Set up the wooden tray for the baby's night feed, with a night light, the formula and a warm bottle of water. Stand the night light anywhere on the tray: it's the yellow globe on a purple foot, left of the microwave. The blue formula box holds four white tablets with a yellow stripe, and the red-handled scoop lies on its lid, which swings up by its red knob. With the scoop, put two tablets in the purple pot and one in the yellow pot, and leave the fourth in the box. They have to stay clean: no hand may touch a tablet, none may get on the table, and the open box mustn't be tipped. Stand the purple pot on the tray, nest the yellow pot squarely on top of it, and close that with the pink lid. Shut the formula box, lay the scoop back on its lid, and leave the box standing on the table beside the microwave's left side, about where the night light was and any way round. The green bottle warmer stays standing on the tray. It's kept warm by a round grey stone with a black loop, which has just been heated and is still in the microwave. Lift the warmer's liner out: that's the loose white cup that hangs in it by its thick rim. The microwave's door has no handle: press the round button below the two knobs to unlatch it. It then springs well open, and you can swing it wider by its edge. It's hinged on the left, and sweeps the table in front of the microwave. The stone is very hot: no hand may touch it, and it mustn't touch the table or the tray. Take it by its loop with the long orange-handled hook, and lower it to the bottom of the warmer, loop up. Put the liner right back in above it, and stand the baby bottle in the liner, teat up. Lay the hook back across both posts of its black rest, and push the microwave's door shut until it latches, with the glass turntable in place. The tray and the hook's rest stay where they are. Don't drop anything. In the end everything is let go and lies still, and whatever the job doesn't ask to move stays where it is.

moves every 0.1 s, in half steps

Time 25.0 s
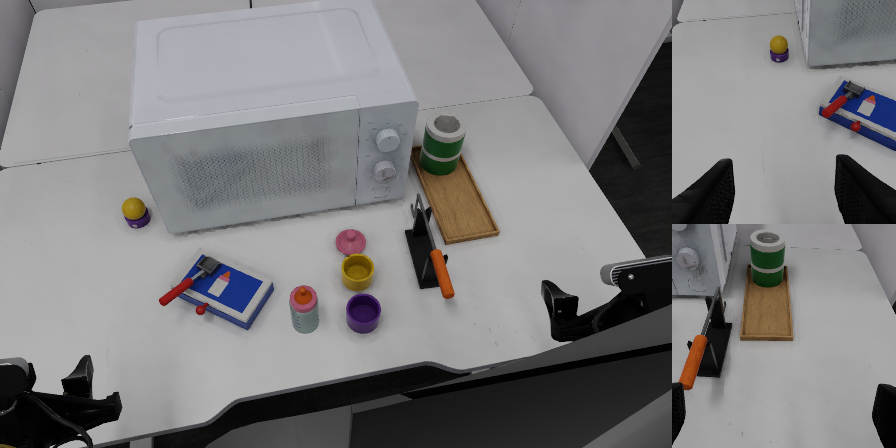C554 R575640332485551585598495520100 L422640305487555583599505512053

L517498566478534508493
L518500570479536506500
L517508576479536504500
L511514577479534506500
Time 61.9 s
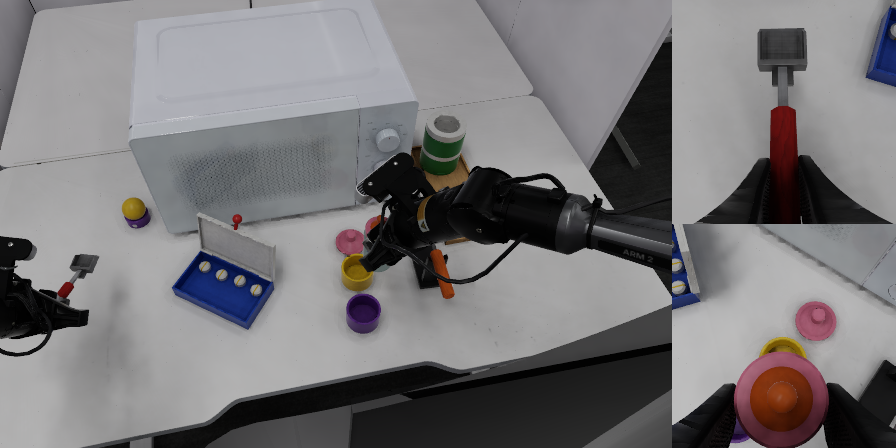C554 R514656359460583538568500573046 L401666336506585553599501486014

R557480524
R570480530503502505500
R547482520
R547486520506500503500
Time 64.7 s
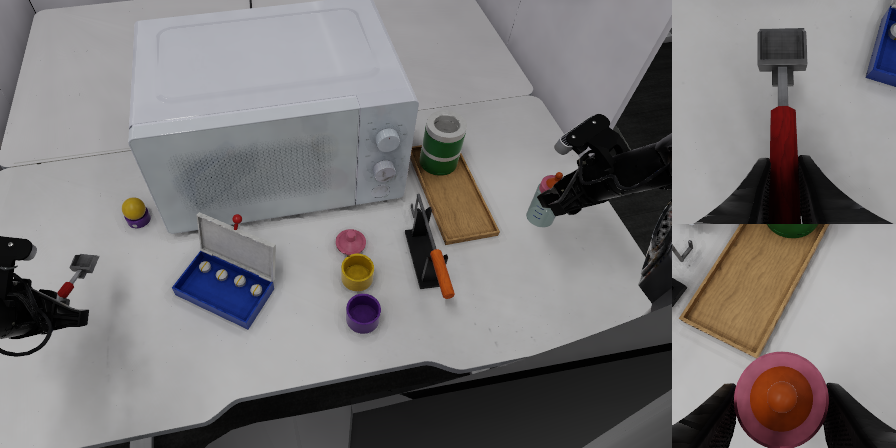C554 R586664387464583542577501564046 L401666336506585553599501486014

R549524531506504501500
R555528534506504501500
R546538530506504501500
R534542526506504501500
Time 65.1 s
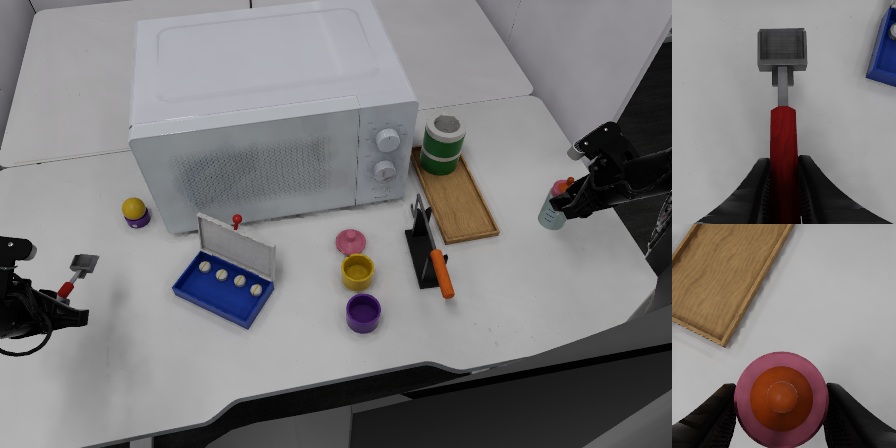C554 R594672390465583542577501563046 L401666336506585553599501486014

R521528520506504501500
R510526512
R503526509
R499520506
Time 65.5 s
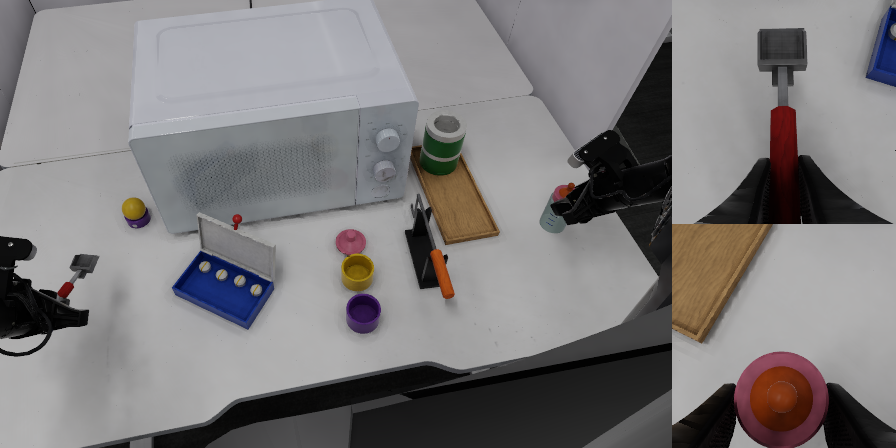C554 R596677392465583544578499563046 L401666336506585553599501486014

R498522502
R496522501
R496522501
R496518501
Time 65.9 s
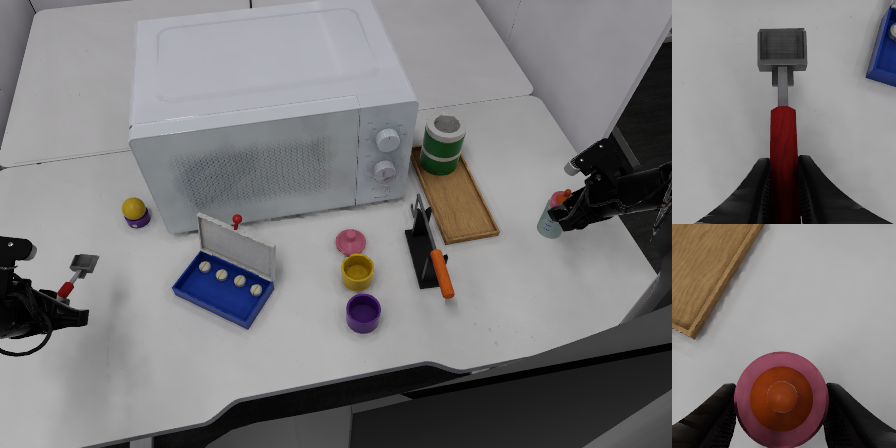C554 R596681392465583544578499563046 L401666336506585553599501486014

R496514501
R494512501
R494514501
R494514499
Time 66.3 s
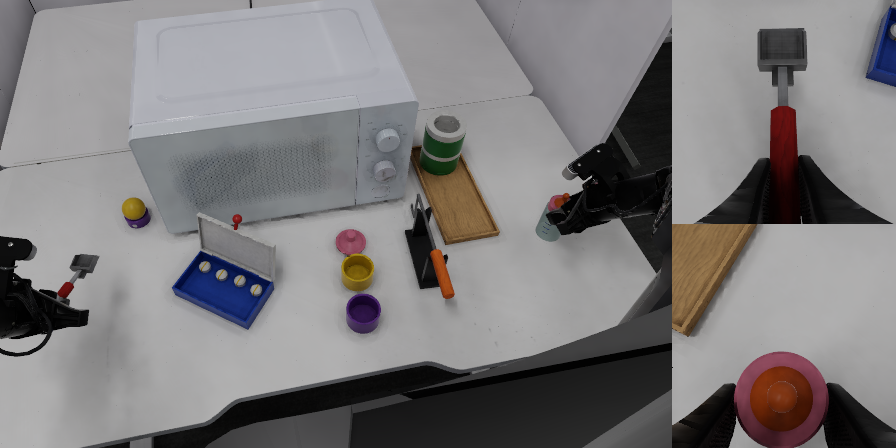C554 R597683393466583544578499563046 L401666336506585553599501486014

R494510499
R494506499
R494506497
R494506497
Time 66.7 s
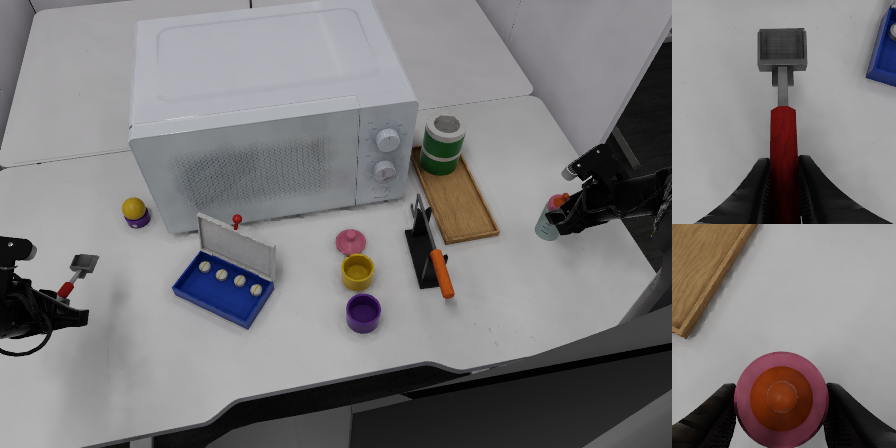C554 R597684393465582545578498563046 L401666336506585553599501486014

R494506497
R494506497
R494506497
R494506497
R494506497
R495506495
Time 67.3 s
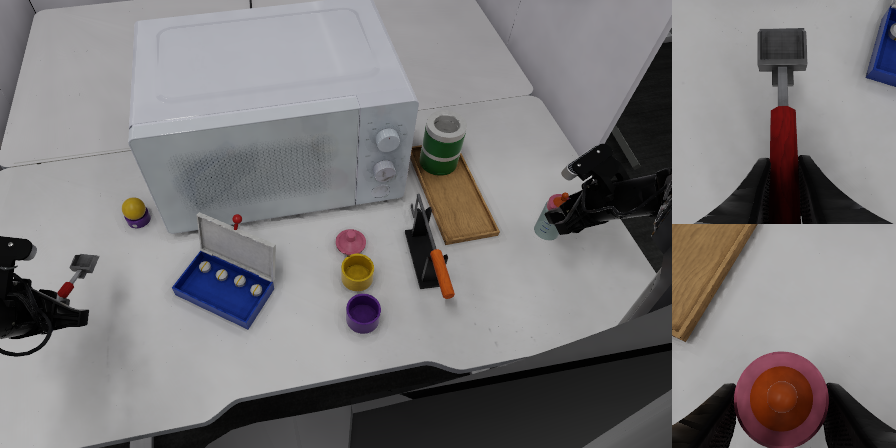C554 R596684393465582546579499562046 L401666336506585553599501486014

R495504495
R497504495
R497504495
R497504495498498500527
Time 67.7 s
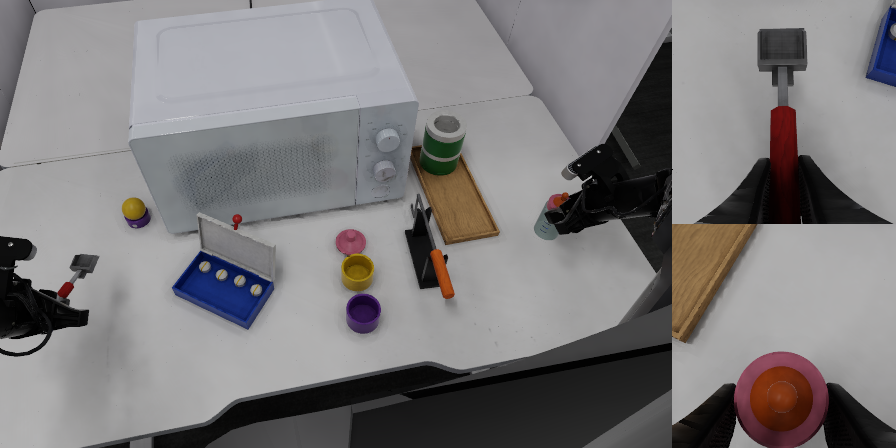C554 R596684393465582546579499562051 L401666336506585553599501486014

R497504495498498500527
R497504495498498500516
R497504495
R497504495
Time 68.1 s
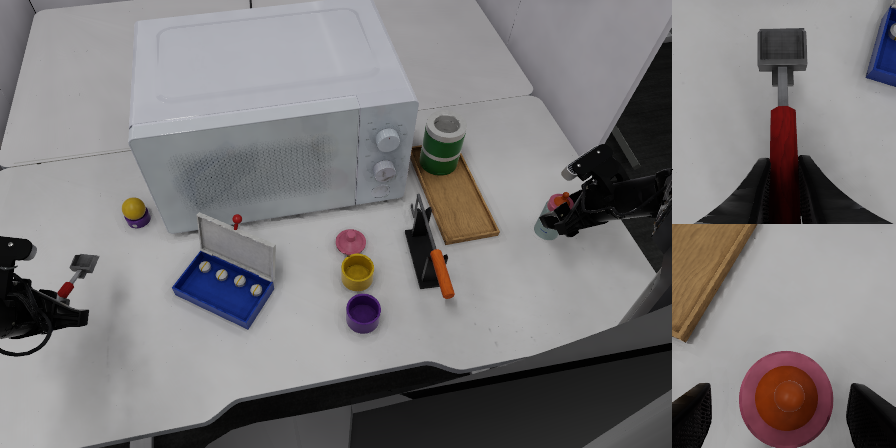C554 R596684393465582546579499562072 L401666336506585553599501486014

R497504495
R498502498
hold
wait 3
R506488491 L514504502496504499490
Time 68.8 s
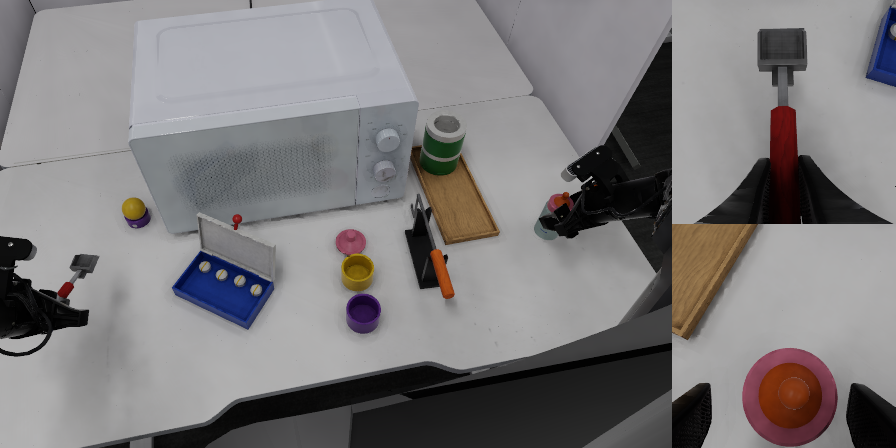C554 R596684393465582545579499562072 L401666336506585553599501486014

R511472484 L529506507494508501490
R509448469 L551510511487514504490
R509428459 L567514514483518505490
R506424454502500500500 L566516516483518505490
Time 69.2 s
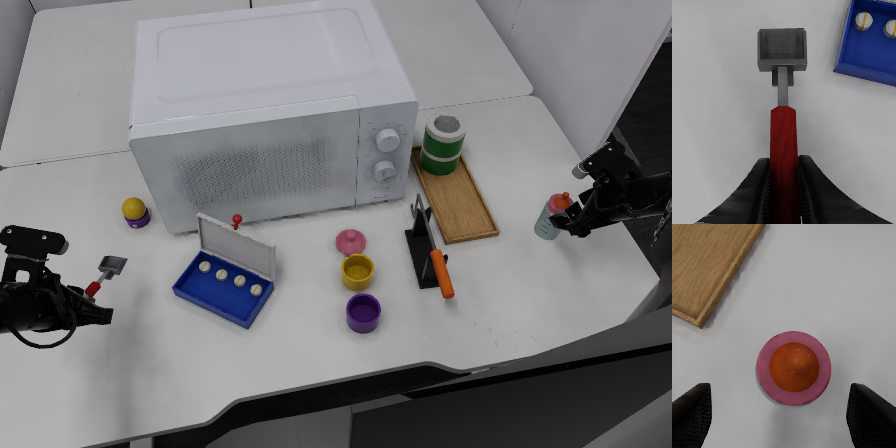C554 R598677388466582545578498563072 L411667337511588546597500477014

R477436457502496498500 L566518518483518507490
R448448461503494496500 L566518520483518507490
R430456461503494496500 L567518522482520509490
R446470472 L544514516489512506490
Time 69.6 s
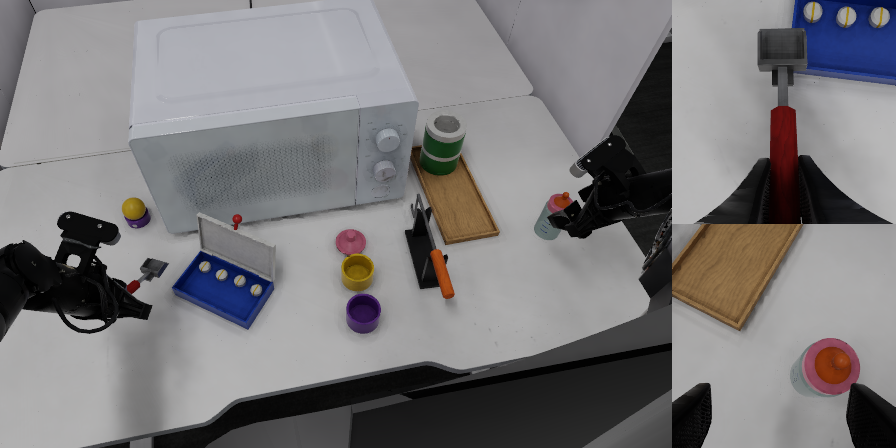C554 R591668382467583546576494565072 L423670340513592536594500465014

R445472476502496498500 L546516514487512506490
R437470475505494497500 L554520514485516505490
R426466471505494495500 L568522516483520507490
R447474479503496494500 L549518511487514506490
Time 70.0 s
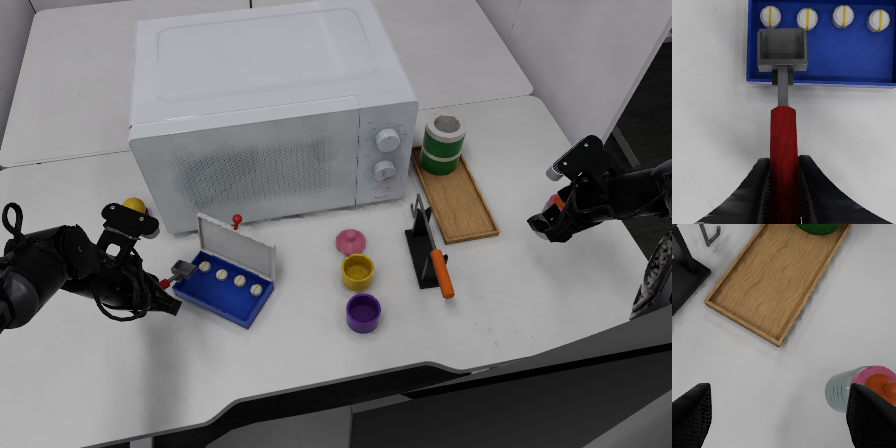C554 R580664377466582545572492569072 L433672342514595528590499457014

R449474479503498494500 L531528509489508506490
R445470478505498493500 L519542509489506506490
R433466474505498493500 L518552511489506506490
R450474481505498495500 L512538514493504505490
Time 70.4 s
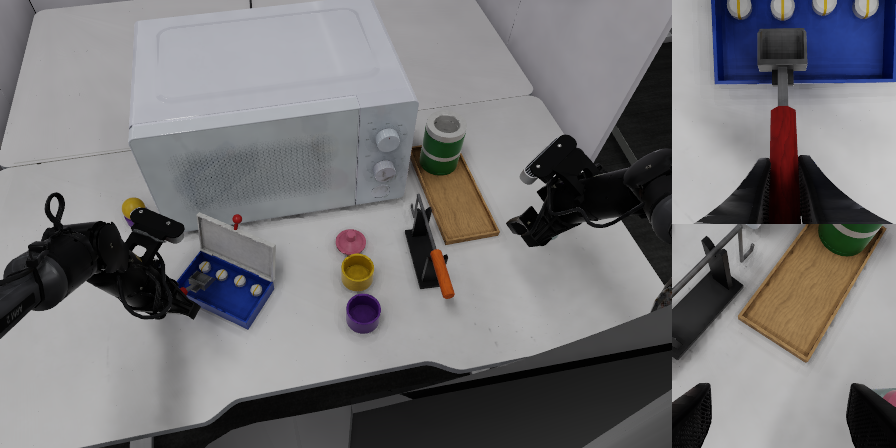C554 R571660374468583546570488571072 L436678342513597520589498454014

R456476482505500497500 L505528515
R458476483505500495500 L502522514
R456476484505500495500 L502520513501502504490
R464478486 L501520508
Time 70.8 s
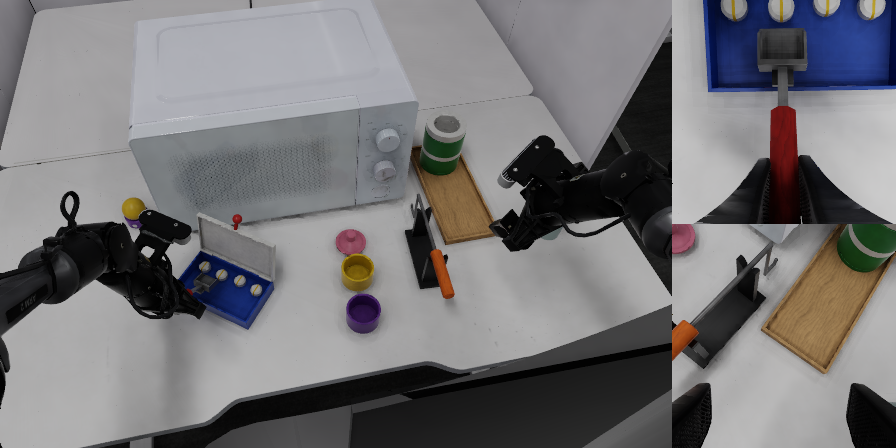C554 R562656370469583546567485572072 L437682343512598518589497454014

R471482489505500497500 L501518506
R481484495 L499516506
R484486497 L499514504
R486486498 L500510502
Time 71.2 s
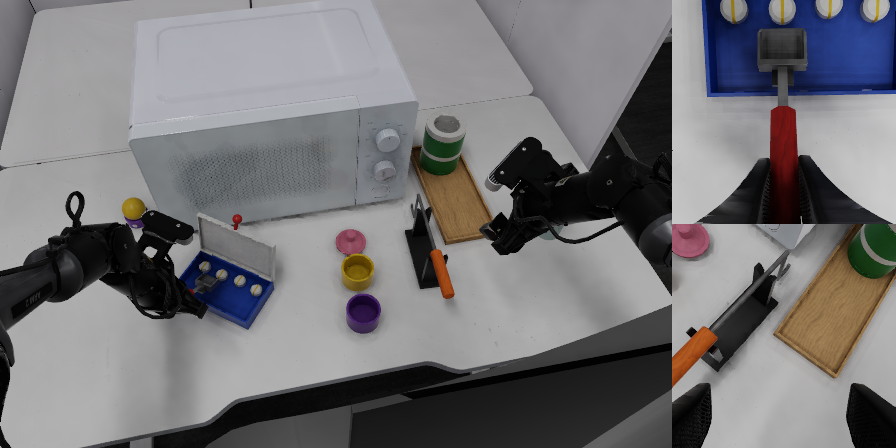C554 R559655368470584545566484573072 L438683344512598518589498454014

R486484500 L498510502
R486484500506502499500 L498510500
R486482500506500499500 L498510500
R489482502506500499500 L498510500
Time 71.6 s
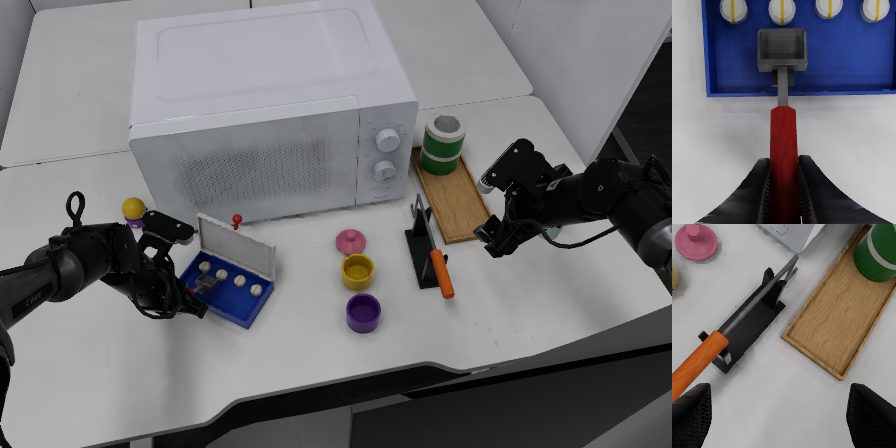C554 R556655367471584545566483574072 L438683344512598518589498454014

R495484505506502499500 L498510500
R497484506506502501500 L498510500
R499484508506502501500 L498508500
R501484508506502501500 L500504500
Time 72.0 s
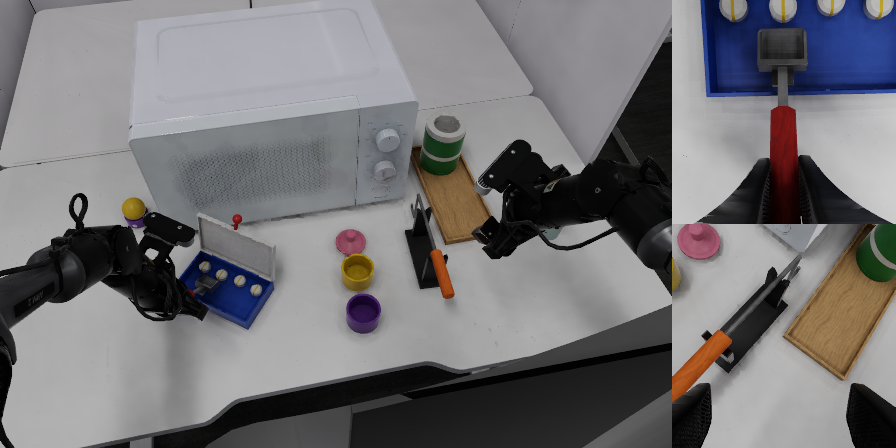C554 R556655366471584545565483574072 L437684344511598518588499453014

R501484508506502501500
R500484510506502501500
R500484510506502501500
R499484508506502501500
R499484508508502501500
R500484510508502501500
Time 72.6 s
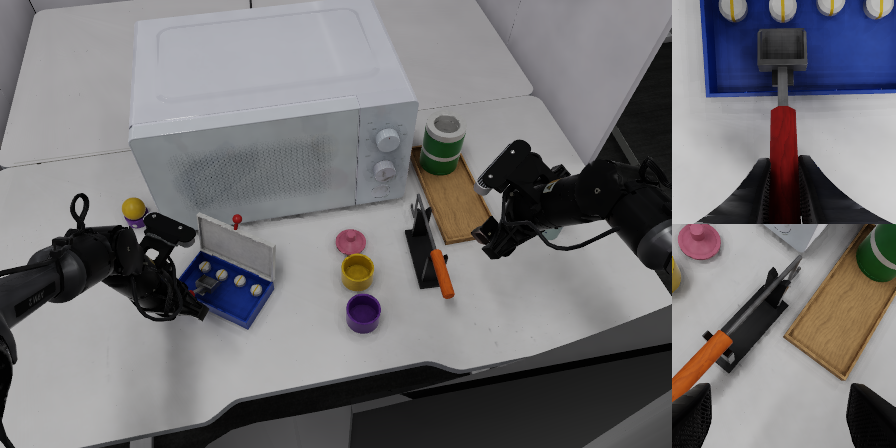C554 R555655366471585545565483574072 L437684344511598518588499453014

R500484510506502501500
R501486508506502501500
R501486508506502501500
R501486508506502501500
R501486508506502501500
R501486508506502501500
R501486508
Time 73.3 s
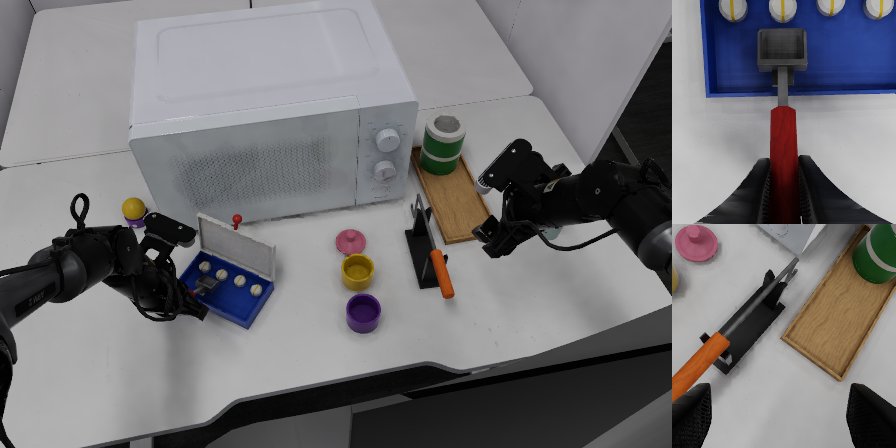C554 R556654367471584546566482573072 L437684344511598518588499453014

R499490506
R499494504
R499494504
R500496502
R500496502
R500496502
R500496502
R500496502
L500506500
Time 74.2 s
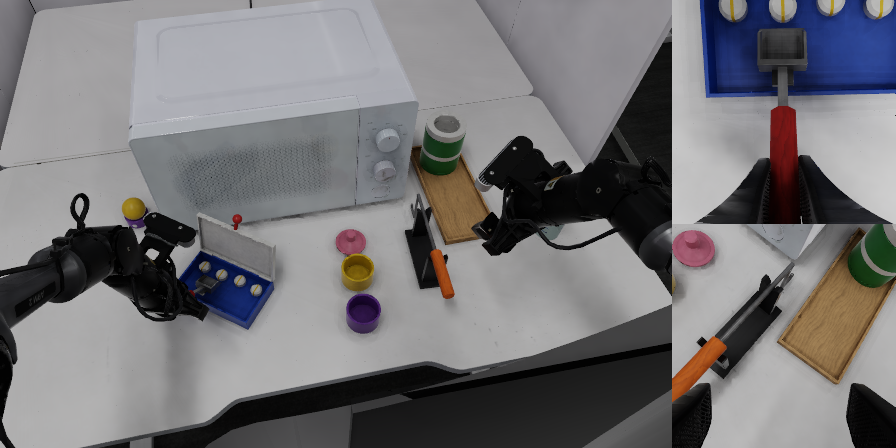C554 R556653367471583547566481573072 L437684344511598518588499453014

L500510500498498500490
L500514500
L500514500
L500514500
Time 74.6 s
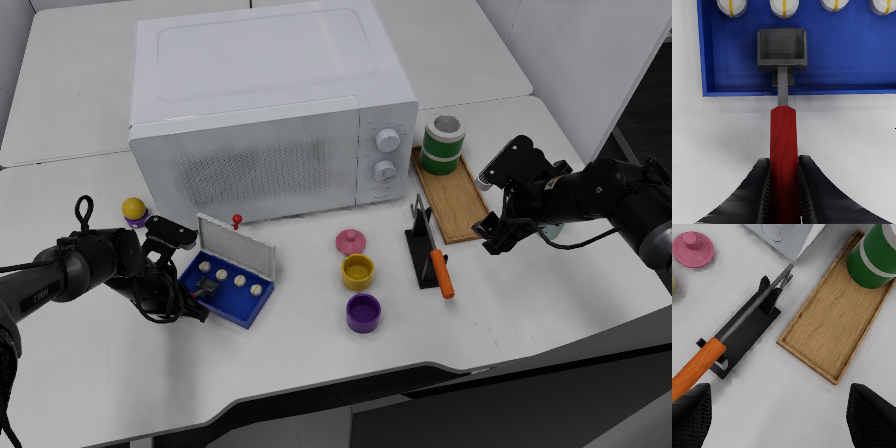C554 R556653367471583548566481573072 L437686344511598518589499454014

L500514500
L500512500
L500512500
L502512500
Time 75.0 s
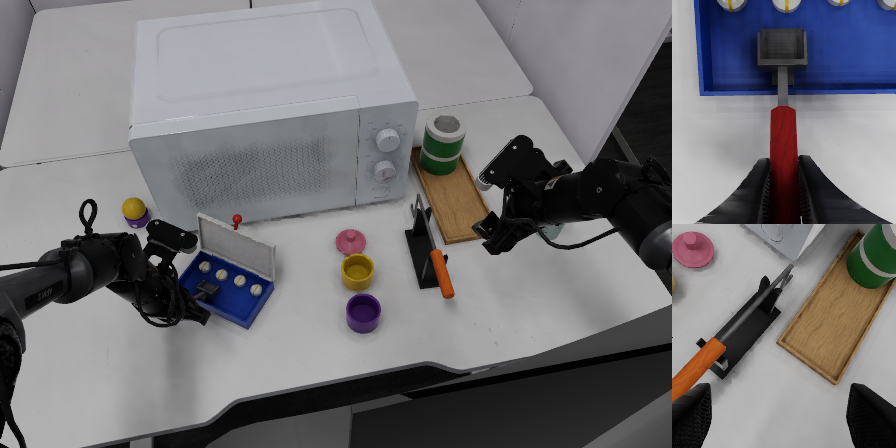C554 R556653367471583548566481573072 L437688344510598518589499454014

L500500500
L500500500
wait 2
L505504507502500498490
L510506514505500497490
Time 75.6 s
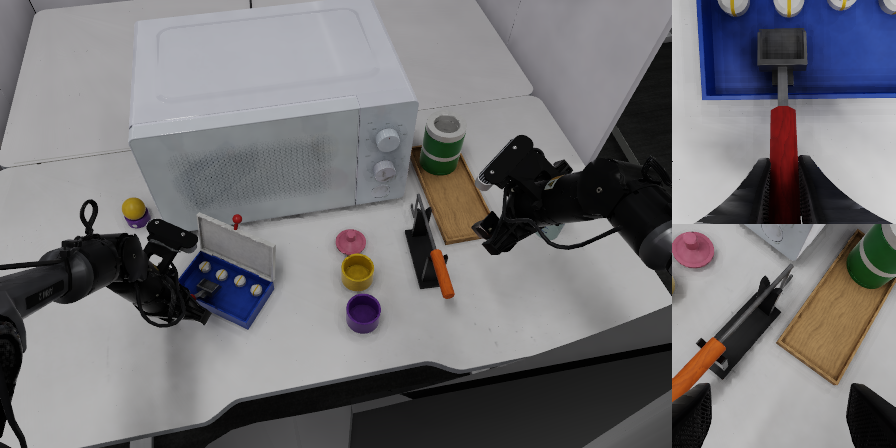C554 R556653367471583548566481573072 L437688345510598519589500454014

L514508523509500493490
L518510525510502492490
L518512525512502492490
L516514523514500492490
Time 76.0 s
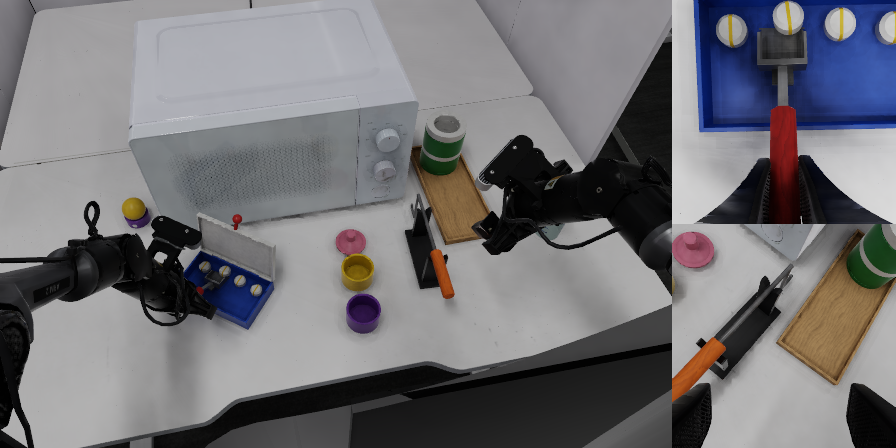C554 R556653367471583548566481573072 L439690349514596525588499453014

L513514518516500493490
L511514516516500493490
L508508510509500493490
L503504505
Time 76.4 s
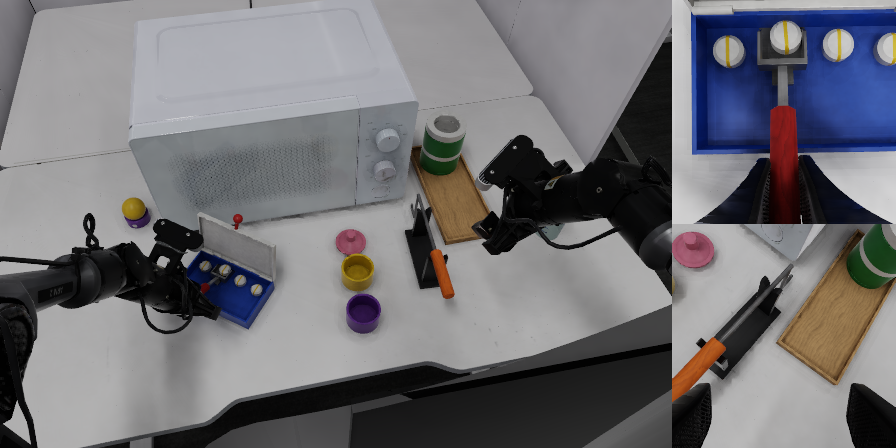C554 R556653367471583548566481573072 L441692352517593531588499453014

L498500498505500497490
L495496493509500495490
L495484485513500494490
L491472480514500492490
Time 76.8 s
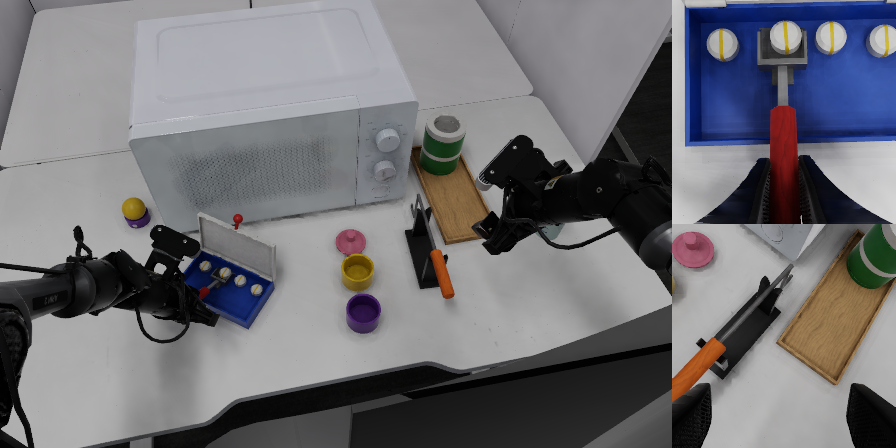C554 R556653367471583548566481573072 L441692350519592534588499452014

L489458484516498493490
L486450485516498493490
L491448484516498493490
L493450483514500492490
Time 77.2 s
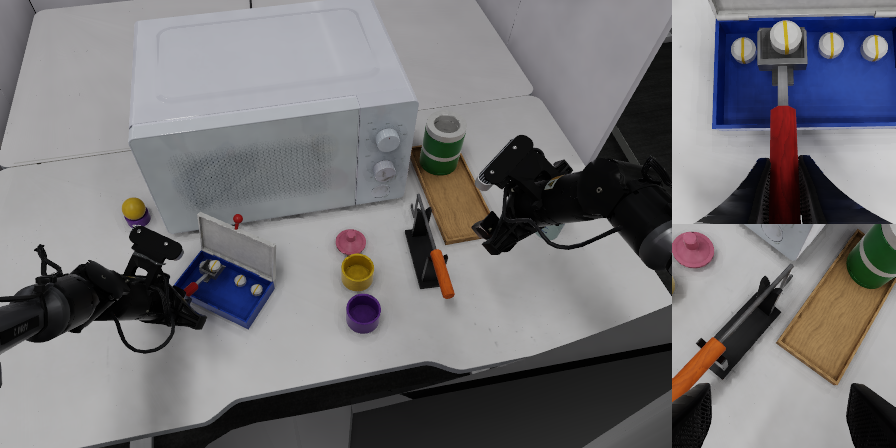C554 R556653367471583548566481573072 L438685348521588542588501453014

L498468486509500493490
L501482492505500495490
L503490494
L502492498
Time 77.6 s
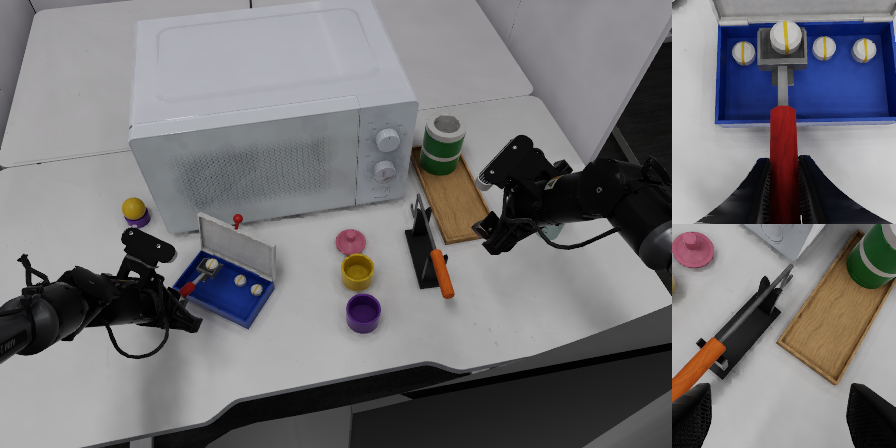C554 R556653367471583548566481573072 L438682346523586545588501453014

L502492498
L502492498
L502492498
L504492499
L504492499
L504492499
L502492498
L502492498
L502492498
L504492499
L504492499
L502492498
L502492498
L504492499
L504492499
L502492498
L502492498
L502492498
L504492499
L504492499
L504492499
L499478492
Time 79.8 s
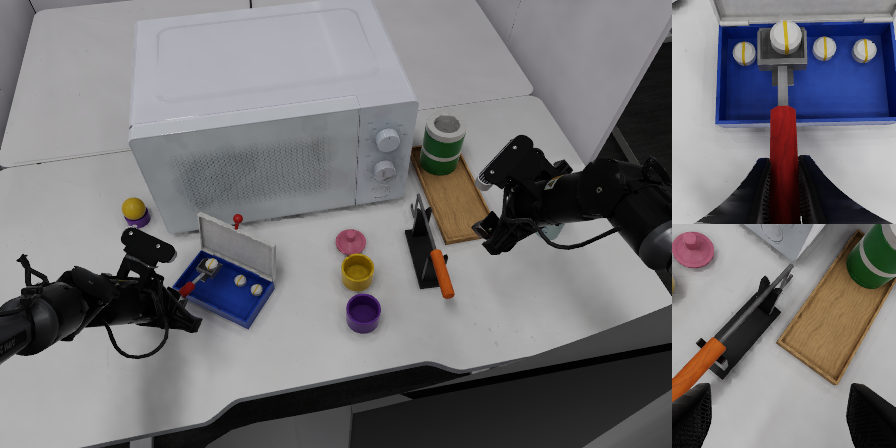C554 R556653367471583548566481573072 L438682346523586545588501453014

L496462485
L521452475501508496490
L548450468501518496490
L547460478500516498490
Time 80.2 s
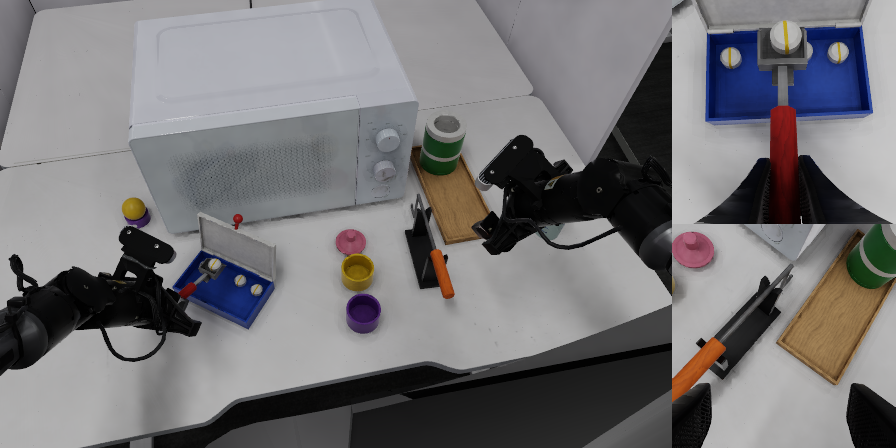C554 R556653367471583548566481573072 L442676342526586544586500449014

L560474484500520498490
L571482488502524498490
L571486490503524496490
L575486491505524497490
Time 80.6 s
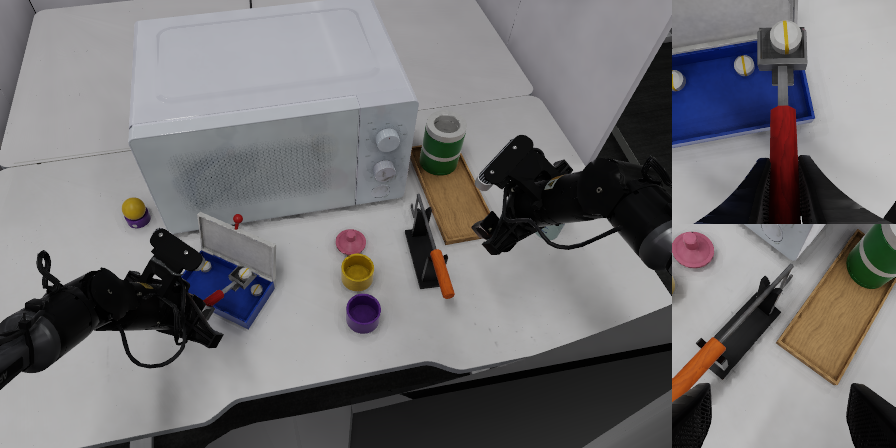C554 R556653367471583548566481573072 L453675339532586539578500437014

L581486492505524497490
L576488495505522497490
L578488497505522497490
L580490498505522497490
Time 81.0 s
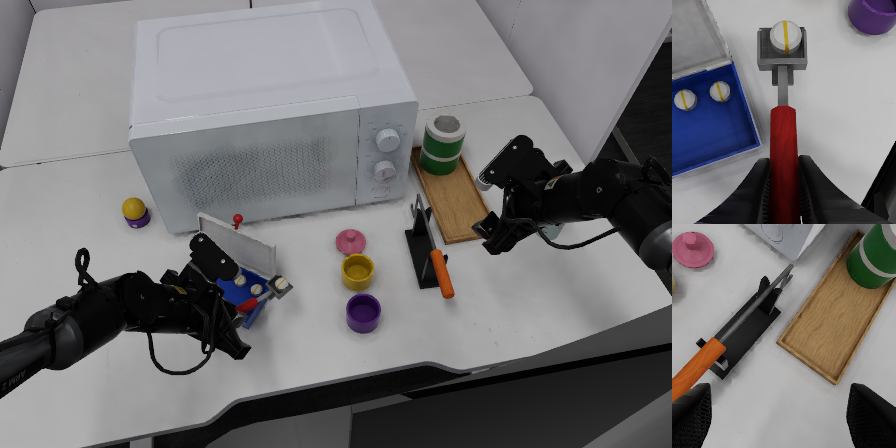C554 R556653367471583548566481573072 L466674336538586535568499427014

L573488499505520497490
L578488497505522497490
L578488497505522497490
L576490497503520496490
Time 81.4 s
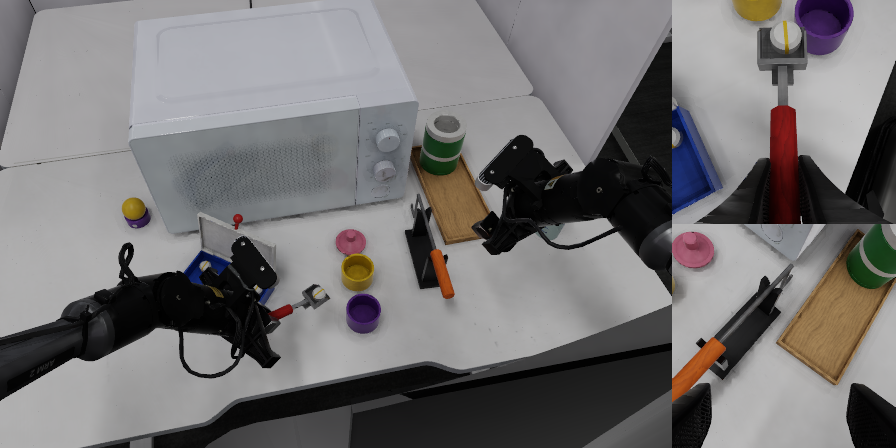C554 R556653367471583548566481573072 L477674334542585530558500419014

L551490501503512496490
L538502505503506496490
L531510507500504498490
L531514509502504498490
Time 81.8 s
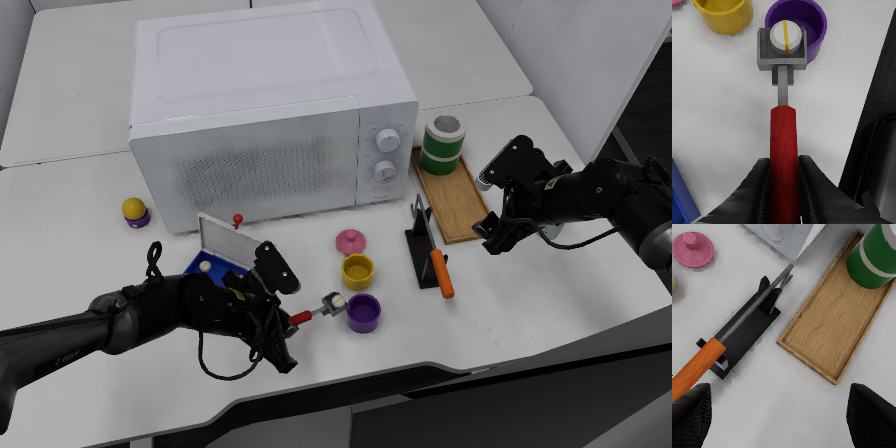C554 R556653367471583548566481573072 L484677333544586526552499415014

L529510509502504498490
L523504508
L517502509
L512504510
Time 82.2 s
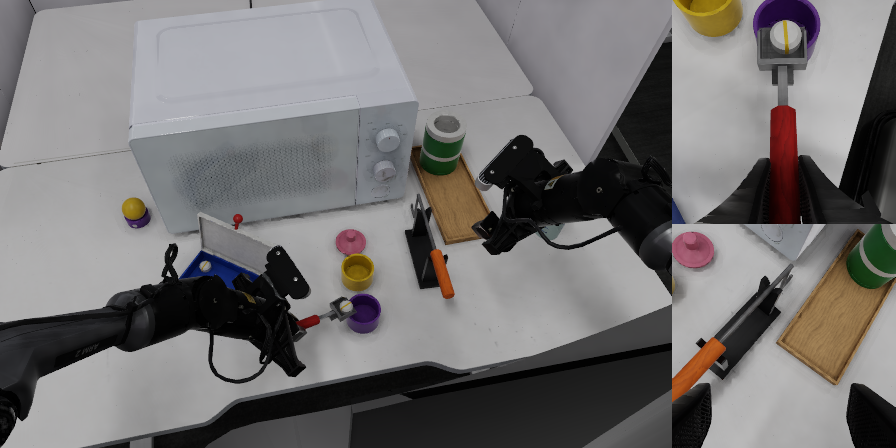C554 R556653367471583548566481573072 L486679333544586525551499414014

L510506510502500498490
L509508508
L509510508
L507504507
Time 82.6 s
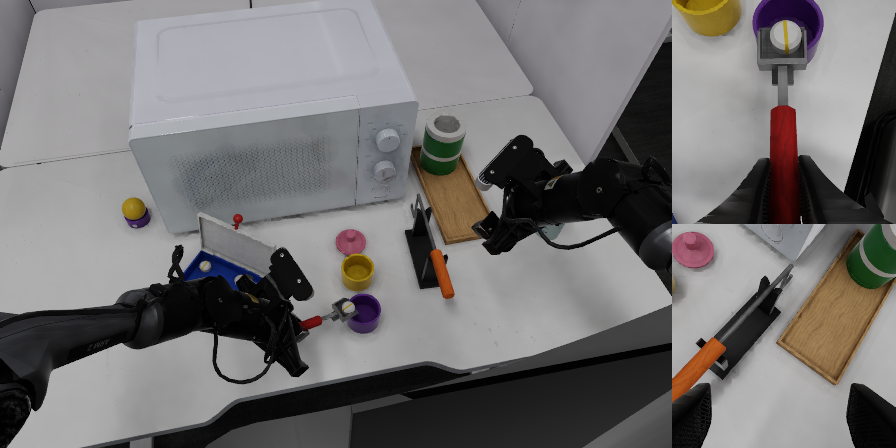C554 R556653367471583548566481573072 L487682334544586525551500414014

L505500505
L504496503
L504496503
L504496501
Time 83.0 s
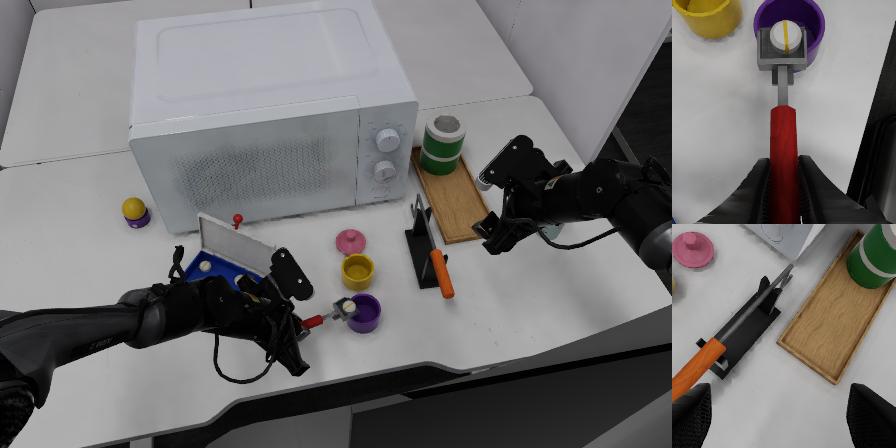C554 R556653367471583548566481573072 L487682334544586526551500414014

L504496501
L504496503
L502496502
L502496502
L502496502
L502496502
L502496502
L502496502
L502496502
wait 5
L506498503494500509490
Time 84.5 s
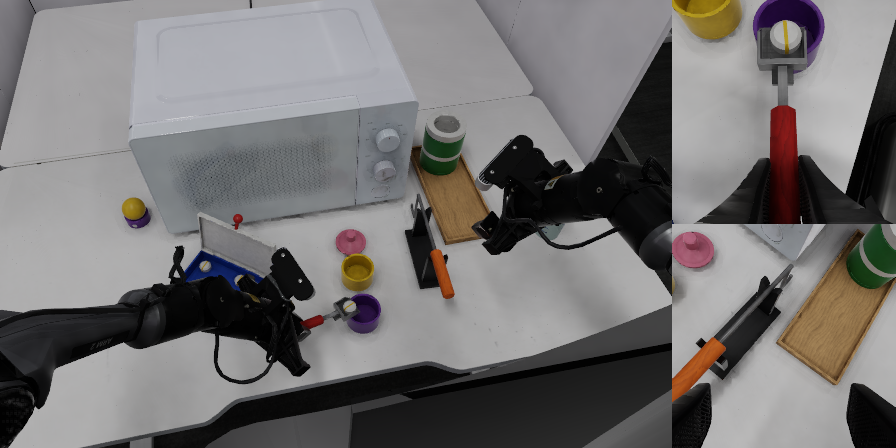C554 R556653367471583548566481573072 L488682334544586526551500414014

L509498506491500517490
L509494506483500526490
L508494501480502531490
L506490501478500533490
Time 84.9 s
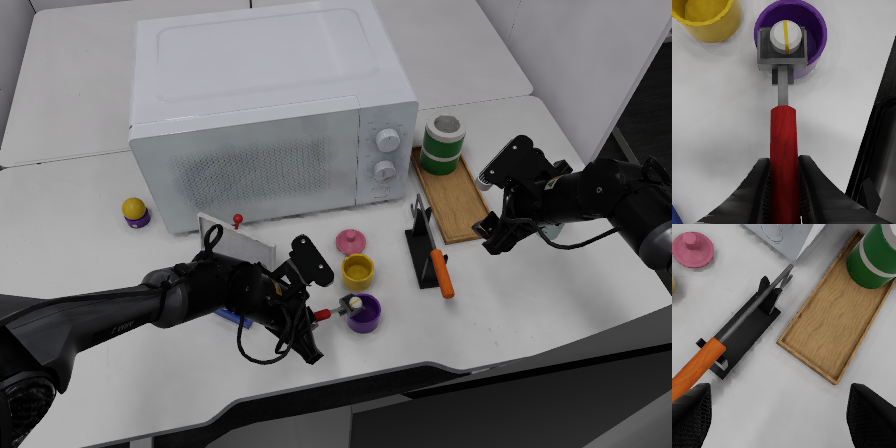C554 R556653367471583548566481573072 L490680336534592520550500414014

L504488501478500533490
L502488502478500535490
L500486502480500535490
L498488500482500531490
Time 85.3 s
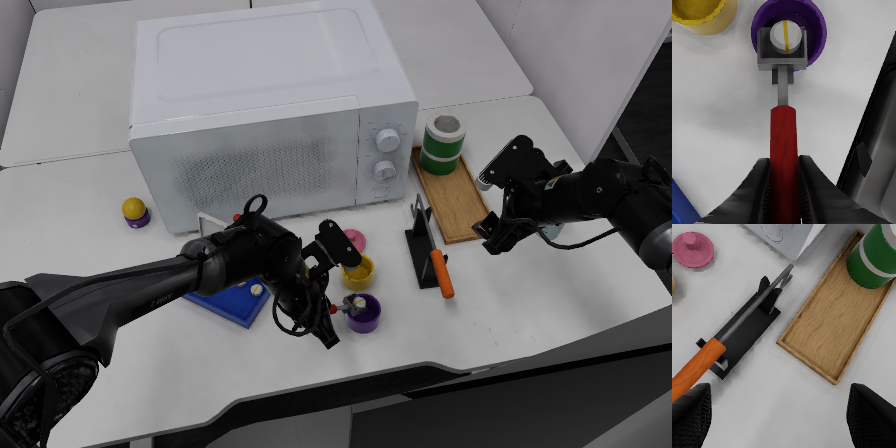C554 R556653367471583548566481573072 L492677337519598509550498414014

L498488500483498529490
L494494497488498520490
L490500496494498513490
L490504496496500510490
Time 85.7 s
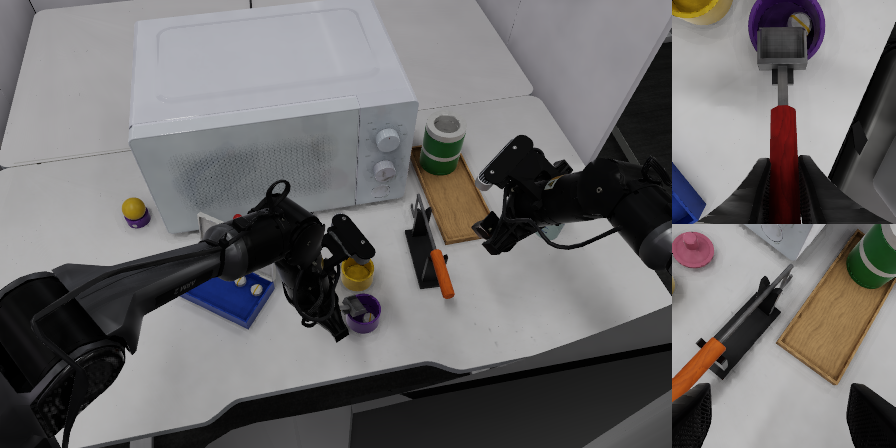C554 R556653367471583548566481573072 L493676337511599504551497414014

L492504499499500508490
L492502499499500506490
L492502499
L492502499
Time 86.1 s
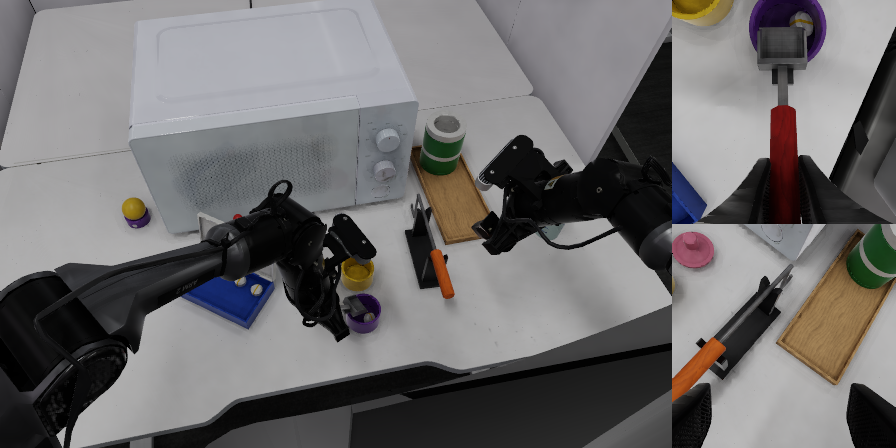C554 R556653367471583548566481573072 L493676337511599504551498414014

L492502499
L490502498
L492502499
L496502499
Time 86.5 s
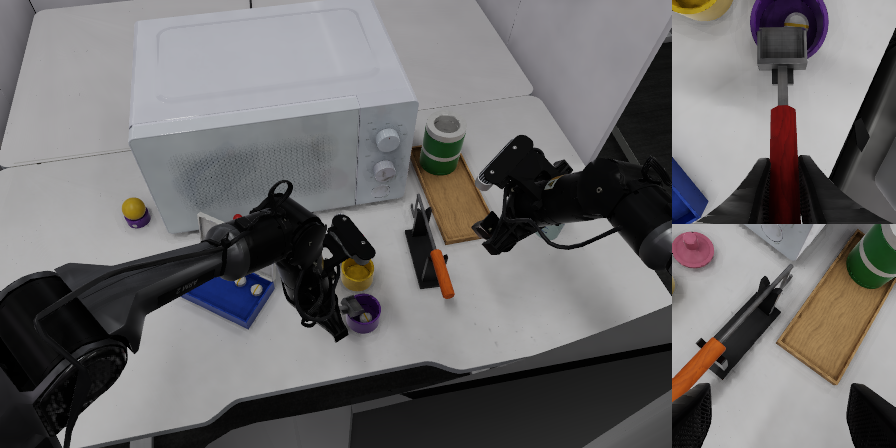C554 R556653367471583548566481573072 L492676337510599504551498414014

hold
hold
L491496494505500495490
L481490491509500485490
L468480484517500474490
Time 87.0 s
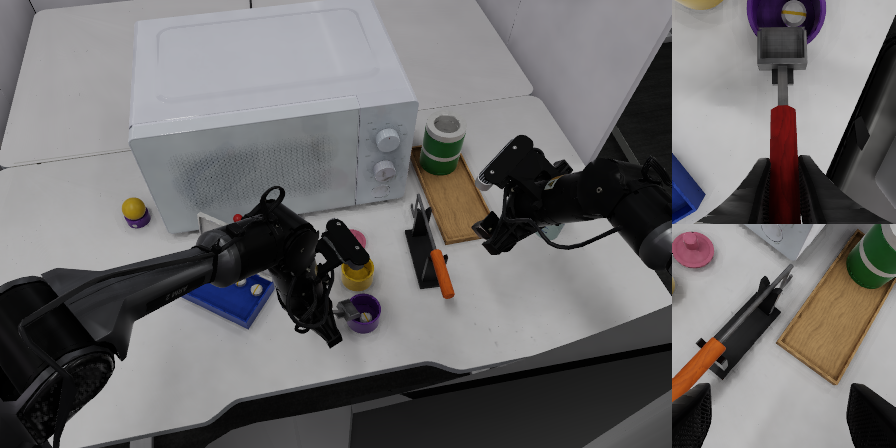C554 R556653367471583548566481573072 L490676335512599505551499414014

L462472485522498465490
L446476497519486471490
L432484506513476482490
L437492509508476489490
